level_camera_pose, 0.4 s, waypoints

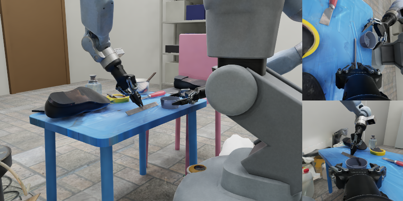R 67 249 1082, -96 21 -20, -21 0 98, 103. L -42 252 1043, 56 81 -18, 67 -57 -47, 10. Camera 274, 0 22 98, 100 1 0
R517562521404521480479500598103 L490563511556581482567443453010

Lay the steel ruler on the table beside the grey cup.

R524559522405522480479500598103 L487558512554582483569445452018
